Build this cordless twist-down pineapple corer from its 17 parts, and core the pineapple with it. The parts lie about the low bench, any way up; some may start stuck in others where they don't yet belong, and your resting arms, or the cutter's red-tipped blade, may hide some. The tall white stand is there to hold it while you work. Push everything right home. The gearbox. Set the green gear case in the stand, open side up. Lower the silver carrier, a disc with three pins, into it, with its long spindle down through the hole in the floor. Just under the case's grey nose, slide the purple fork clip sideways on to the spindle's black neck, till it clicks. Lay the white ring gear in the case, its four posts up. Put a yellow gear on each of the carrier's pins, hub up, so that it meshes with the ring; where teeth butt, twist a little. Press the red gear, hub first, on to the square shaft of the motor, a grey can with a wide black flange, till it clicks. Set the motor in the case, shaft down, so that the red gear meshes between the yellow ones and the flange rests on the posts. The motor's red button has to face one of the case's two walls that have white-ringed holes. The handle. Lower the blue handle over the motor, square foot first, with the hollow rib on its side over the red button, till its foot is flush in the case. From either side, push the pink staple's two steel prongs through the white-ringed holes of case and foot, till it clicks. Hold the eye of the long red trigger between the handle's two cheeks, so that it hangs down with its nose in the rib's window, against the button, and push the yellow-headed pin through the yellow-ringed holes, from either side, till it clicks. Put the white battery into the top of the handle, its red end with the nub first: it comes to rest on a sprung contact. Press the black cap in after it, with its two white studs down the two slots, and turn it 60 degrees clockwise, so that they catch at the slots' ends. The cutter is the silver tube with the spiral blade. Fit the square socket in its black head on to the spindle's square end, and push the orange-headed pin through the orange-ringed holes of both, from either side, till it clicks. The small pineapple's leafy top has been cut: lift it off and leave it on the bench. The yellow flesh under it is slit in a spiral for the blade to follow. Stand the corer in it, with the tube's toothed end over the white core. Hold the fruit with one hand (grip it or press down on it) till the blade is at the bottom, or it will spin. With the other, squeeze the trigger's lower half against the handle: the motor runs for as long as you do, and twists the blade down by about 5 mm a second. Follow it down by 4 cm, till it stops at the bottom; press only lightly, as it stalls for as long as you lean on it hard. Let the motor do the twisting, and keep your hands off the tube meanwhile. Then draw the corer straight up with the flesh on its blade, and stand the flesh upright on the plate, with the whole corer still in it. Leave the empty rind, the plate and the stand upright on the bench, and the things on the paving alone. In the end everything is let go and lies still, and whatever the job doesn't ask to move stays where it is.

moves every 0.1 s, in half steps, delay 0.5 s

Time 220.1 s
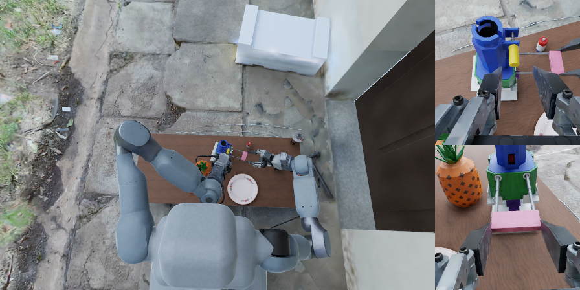C573 R533814335418547532538503592049e598769225 L505786325524570567594500466031e423691317

R475498509
R471498510
R469498510e473518507
R481498506e474518505
R486498504
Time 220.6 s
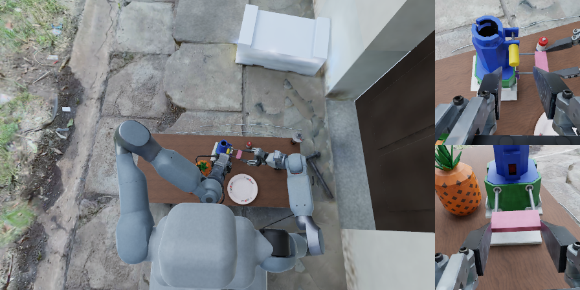C573 R527814337418547532538503592049e594772226 L505786325524570567594500466031e423691317

R488498503
R486498504
R484498504
R486498504e482512502
R486498504e478512503
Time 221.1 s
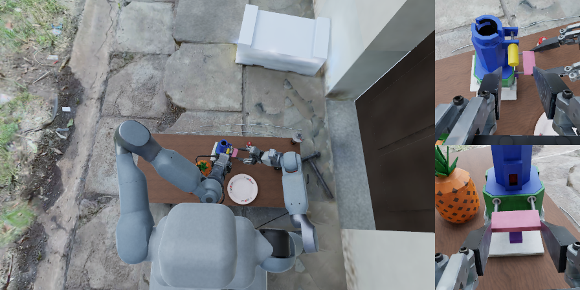C573 R522814339418547532538503592049e589775228 L505786325524570567594500466031e423691317

R486498504
R486498504
R490498503
R492498501
R494500501
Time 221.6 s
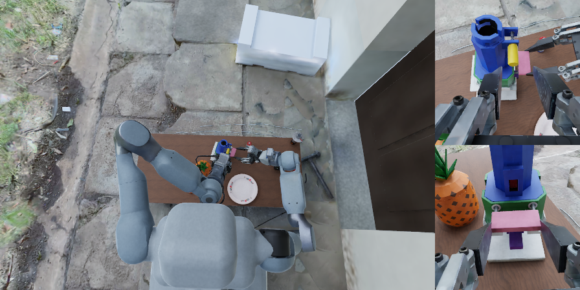C573 R519814340418547532538503592049e587777229 L505786325524570567594500466031e423691317

R494500501
R494498501
R496498500
R496500500
R496500500
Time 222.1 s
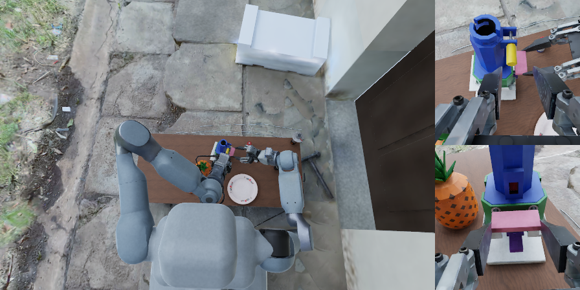C573 R518814340418547532538503592049e586777230 L505786325524570567594500466031e424691317

R496498500
R496498500
R496498500
R496498500
R496500500
R496500500 L497510506504498500536
R496498500 L493520511510498497536
L482546518518500496525
L473564526526500495508
L465576527526498495500e494608501
L465578527526498495500e473632493
L467562512512494499500
L482548518506496499500
L500532532510498497500e466564482
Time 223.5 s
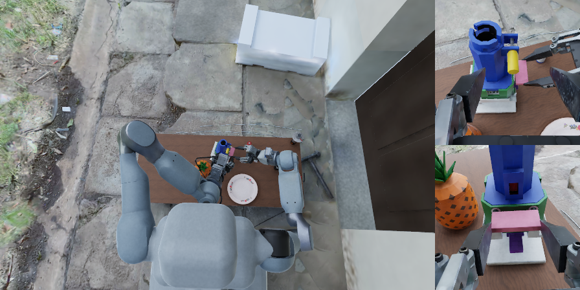C573 R518814340418547532538503592049e586777230 L505790329528560575594499466065e426695318

L496532529508498499500e453572478
L495528523
L505516526
L505512526e465540480
L505510522e454550473
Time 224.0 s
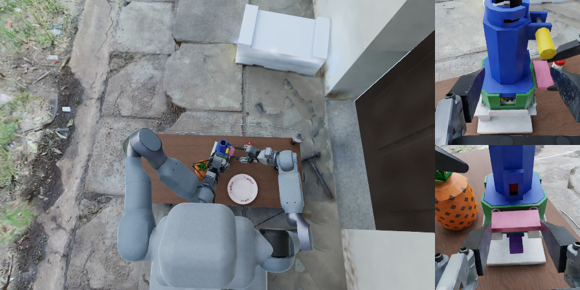C573 R518814340418547532538503592049e585778230 L501802335530545584594500466066e424713317

L498514516
L504508516
L502506516e478528483
L502508514e475534479
L497510510
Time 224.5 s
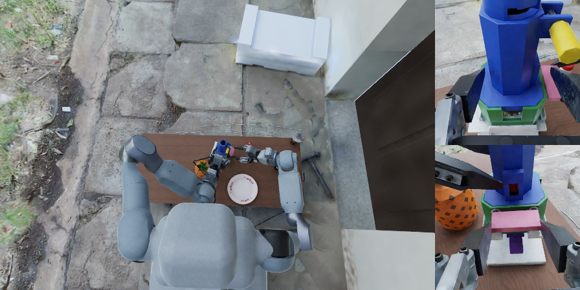C573 R518814340418547532538503592049e585778230 L501808342530543585594501466066e416725313

L501504508500498500478
L499502506500500500478
L498502502500500500484e489514491
L498502500500500500494e489514491
L498502500500498500494
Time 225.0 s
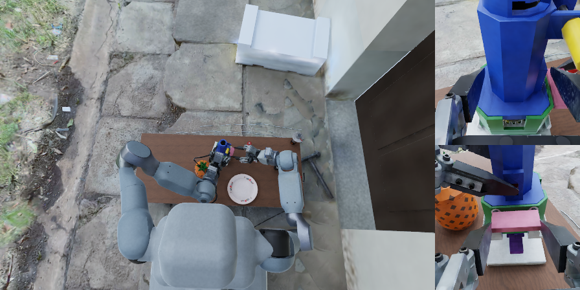C573 R518814340418547532538503592049e585778230 L503810345530543585594501467066e411731309

L498502502500498500493
hold
L498502502500500502504
R498500500 L500502500
R494500501 L502502500500500500490
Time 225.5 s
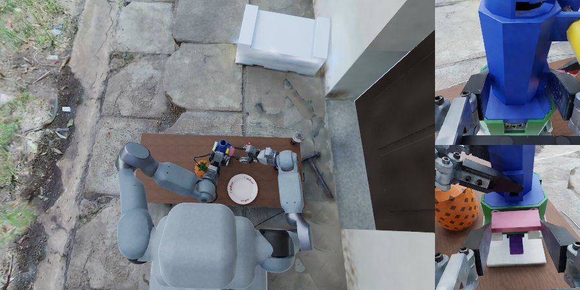C573 R517814340418547532538503592049e585778230 L503810345530543585594501467051e410733308

R492500503
R490502503 L502502500498500500504
R490500503 Le493514493
R492500501e486508500 Le493514491
R492500501e488506500 L504502498
R494500501 L506502497
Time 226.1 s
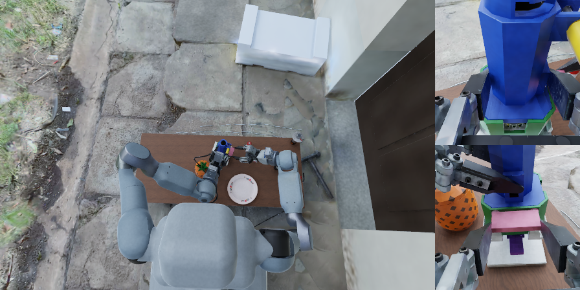C573 R517814341418547532538503592049e585778230 L503809345530543585594501467050e410733308

R494500499 L506502497
R494500499 L506502497
R494500499 L505502495
R494500499 L505502495
R494500499 L506502497
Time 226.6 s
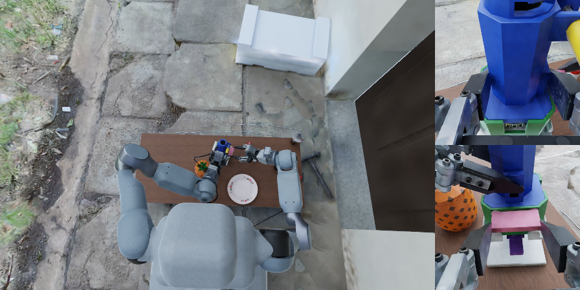C573 R517814341418547532538503592049e584778230 L502810346529543585595501467050e409734307

R494500499 L506502497
R494500499 L505502495
R494502499 L505502495
R494502499 L506502497
R496500499 L506502497500500500517
L504502498500500500517
R498502498 L502500500500500500513
R500502498 L496500502
L490488481e476514485
L483476460e467520478
L485472443494500501468
L491466443490500501468
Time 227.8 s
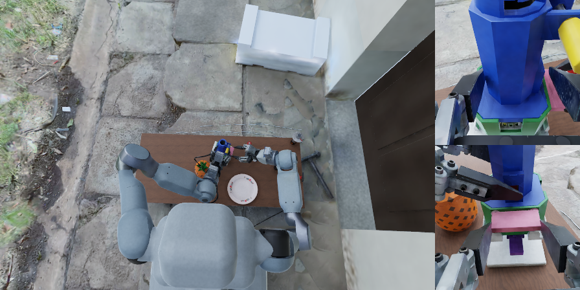C573 R517814341418547532538503592049e584778230 L503810345529543585594501467065e409735307

L505452457482500504477e483494494
L514446470476500505494e488490500
L515452488484500500500
L513460492488500501500
L509468493487500506500
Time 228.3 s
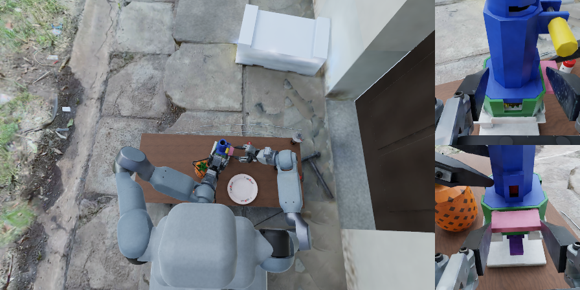C573 R517814341418547532538503592049e584778230 L500805336528546584595502467041e405736305

L516462496488500503500
L510470497490500501500
L508476499492500501500
L504482500
L506482501496500502500e514466518
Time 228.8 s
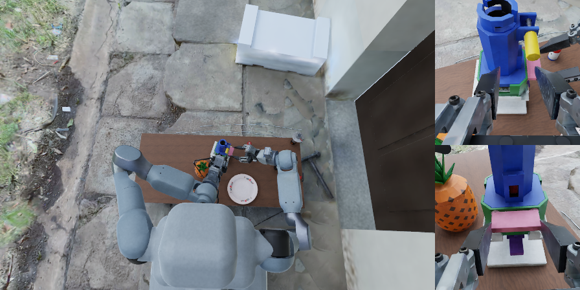C573 R517814341418547532538503592049e584778230 L502796330526562575594501467035e404733306

L505486495494500503500e517458522
L506478501496500502500
L502486498494500503500
L502488502
L502494504e505478507
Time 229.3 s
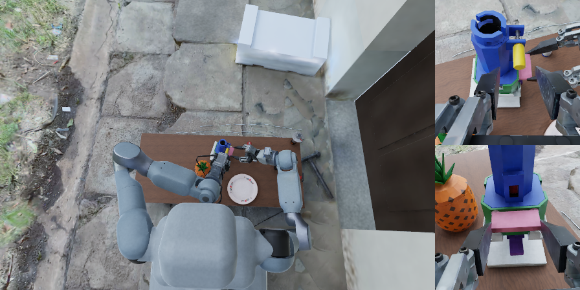C573 R517814341418547532538503592049e584778230 L504791328524568569594500467035e407729308

Le505480507
hold
hold
hold
L500512512502500498500
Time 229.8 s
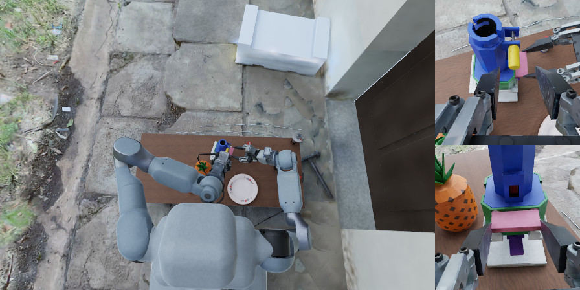C573 R517814341418547532538503592049e584778230 L505788327523571567594500467035e409724311

L501522522501500496500
L497526521
L498522516e507478507
L502518514e511470511
L500510516502498500500
L501510512
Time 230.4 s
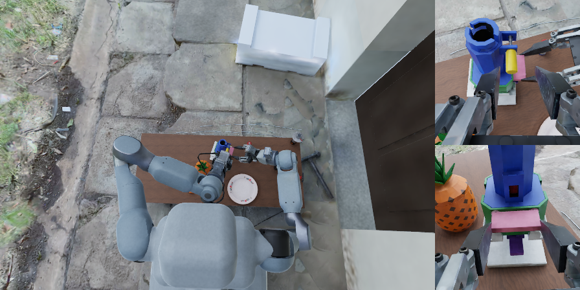C573 R517814341418547532538503592049e584778230 L506789329525569568594499466035e409722312

L503510510e509482507
L503512508e511478509
L501508512
L501508508
L500504504
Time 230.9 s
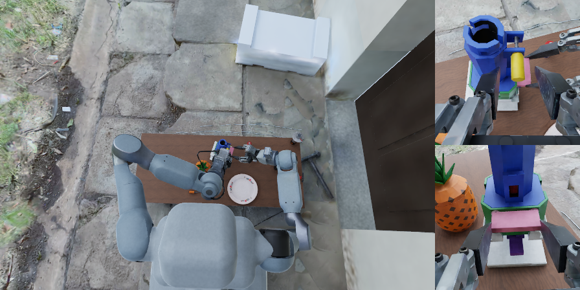C573 R517814341418547532538503592049e584778230 L506793333525569568595498467035e410719313

Le502488504
Le502488504
hold
hold
hold
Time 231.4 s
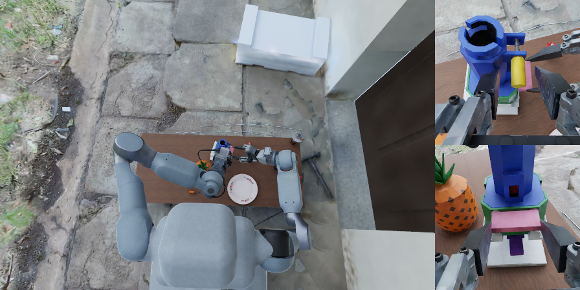C573 R517814341418547532538503592049e584778230 L506795335525569568595498468035e411716314

L500500500500500500465
L500500500500500500465
L500500500500500500477
L500500500500500500488
L500500500500500500488
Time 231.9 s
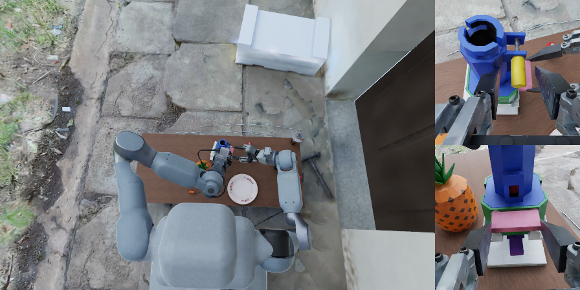C573 R517814341418547532538503592049e584778230 L506796335525569568595498468035e412715314

L500500500500500500488
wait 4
L497500494
L497500488
L494500485
L494500485e507480505
L494500485e511476507
L494500485
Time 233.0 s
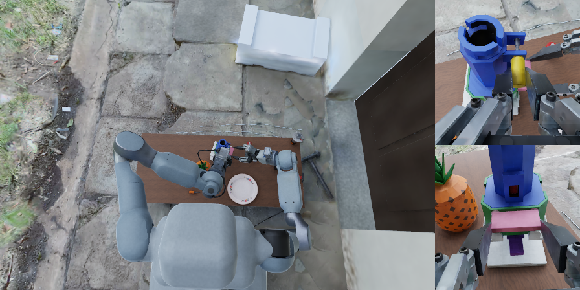C573 R517814341418547532538503592049e584778230 L506796335525569568595498468013e412715314

L497500490
L499500494
hold
hold
L497500490
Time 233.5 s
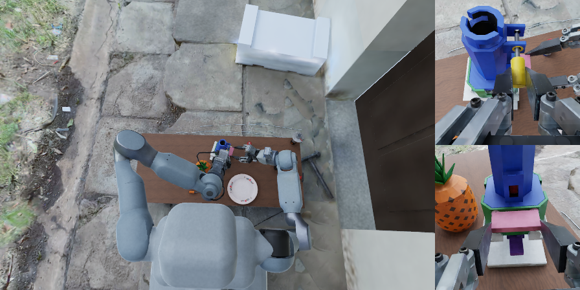C573 R516814341418547532538503593049e584778230 L505796332525569568595498468013e413713315

L494500483
L494500481
L497500488e511480505
L497500488e513474506
L497498488
L496500484
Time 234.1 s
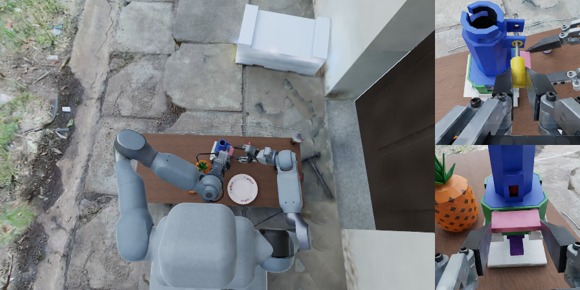C573 R516814341418547532538503593049e584778230 L505796330524569568595498468013e414712315

L496500484
L497500490e508484503
L499502494e506484503
hold
hold
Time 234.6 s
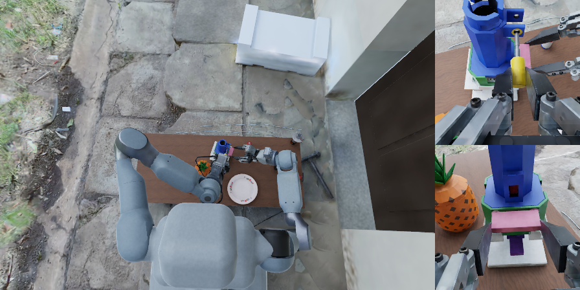C573 R516814341418547532538503593049e584778230 L504796327524569568595498468013e416709316

hold
hold
R500500500500500500517
R500500500500500500517
R500500500500500500513
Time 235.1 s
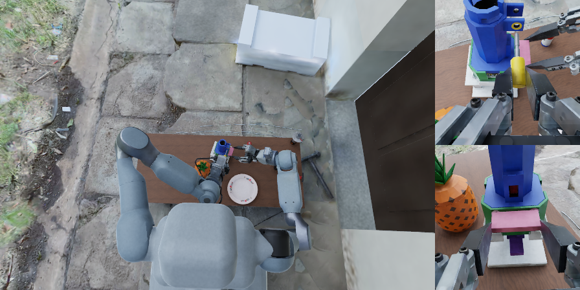C573 R516814341418547532538503593049e584778230 L503796325524569568595498468013e417708316

hold
hold
hold
hold
hold
hold
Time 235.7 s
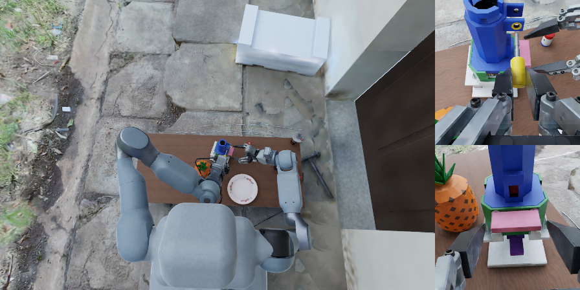C573 R516814341418547532538503593064e584778230 L503796325524569568595498468013e417708316

R516490496
R527484493
R533484492
R527486493
R521488493
R516492496
R514494496e522486495
R515492494e526484495
R517494494
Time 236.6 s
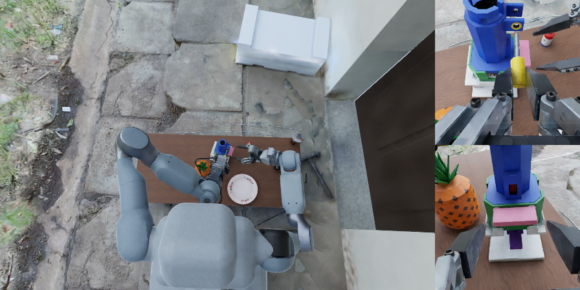C573 R521811339417546532538503593064e587777229 L503796325524569568595498468013e417708316

R513494494
R512494497
R508496499
R504498500
hold
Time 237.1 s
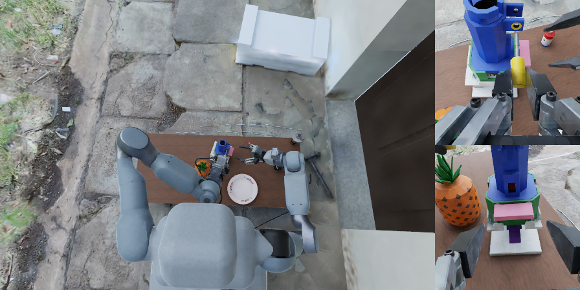C573 R524809338418547532538503592064e590775228 L503796325524569568595498468013e417708316

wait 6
R510502497499498494534
R519506494500496488534
R539512489503492477524
R552518483504488469508
R560518482506486465500e560452509
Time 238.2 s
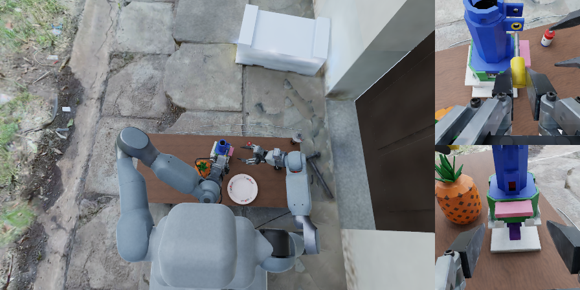C573 R526808338418547532538503593064e592773227 L503796325524569568595498468013e417708316

R558516483504484465500e558450509
R560520482503484463500
R558518483506484465500
R558518481506484465500
R558518481504484465500
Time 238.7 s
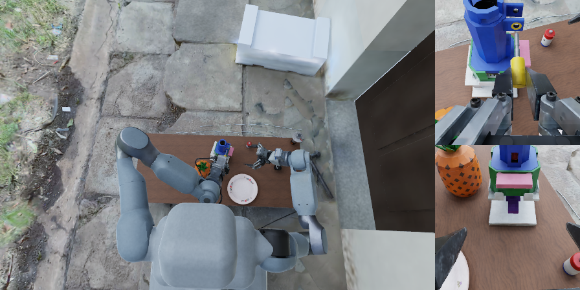C573 R535812335425560528532495595098e598769228 L503796325524569568595498468013e417708316

R558516481504484465500
R558516483504484465500
R558518483506484465500
R558518483506484465500
R560520478504484465500e507488491
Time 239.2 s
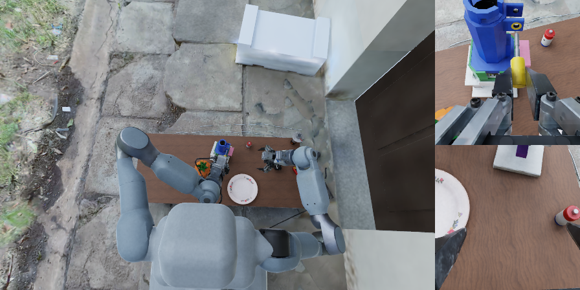C573 R554818329447582521513483598098e610757228 L503796325524569568595498468013e417708316

R558520479504484465500e502496488
R554518479504486467500
R556518479504486465500
R558520479504484465500e500498484
R556522477504484465500e493508479
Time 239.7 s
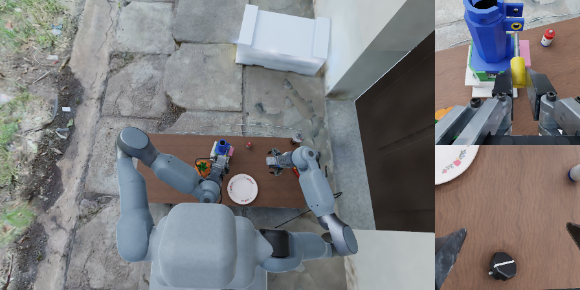C573 R571823325474594520493478597098e616749228 L503796325524569568595498468013e417708316

R552522477502486468500
R552520477502486468500
R556520479504486467500e490510471
R548520480502486471500e482522466
R526518481500492484500
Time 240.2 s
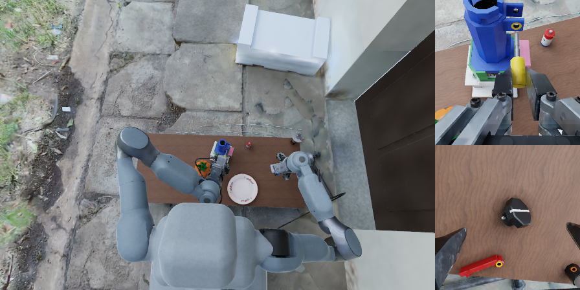C573 R587827321500598522475479595098e617747224 L503796325524569568595498468013e417708316

R525510489502494486500
R525508493502494484500e479524474
R521510489500494486500e470536471
R511512491501496492500
R515506494503496492500
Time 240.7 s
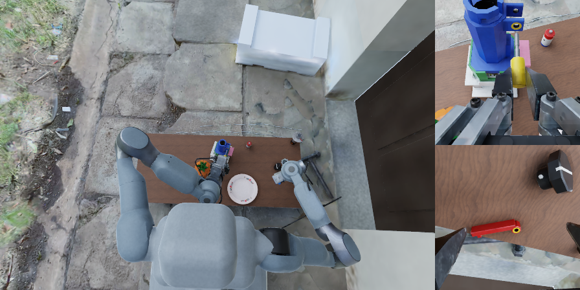C573 R602832316525593526459486590098e615749218 L503796325524569568595498468013e417708316

R509506495501498494500e475526479
R507506495501498494500e467536478
R505508495501498496500
R511504495501496494500
R510504497501498494500e476522483
